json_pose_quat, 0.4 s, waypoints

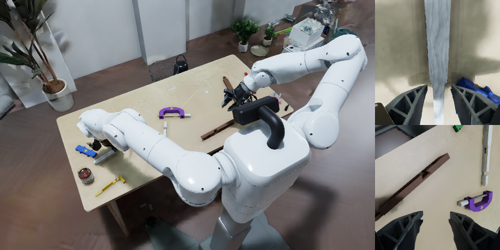R 413 -181 160, 23 44 -87, 43 76 50, 33. L 513 363 22, 8 -24 -97, 96 26 1, 29. Camera -277 364 1099, 56 -27 -78, -43 -90 0
{"right": {"position": [0.413, -0.181, 0.160], "rotation": [0.058, 0.243, 0.935, 0.251], "gripper": 0.033}, "left": {"position": [0.513, 0.363, 0.022], "rotation": [0.106, 0.603, 0.787, -0.073], "gripper": 0.029}}

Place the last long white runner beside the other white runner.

{"right": {"rotation": [0.058, 0.244, 0.935, 0.250], "gripper": 0.034}, "left": {"position": [0.513, 0.362, 0.020], "rotation": [0.105, 0.603, 0.787, -0.077], "gripper": 0.000}}
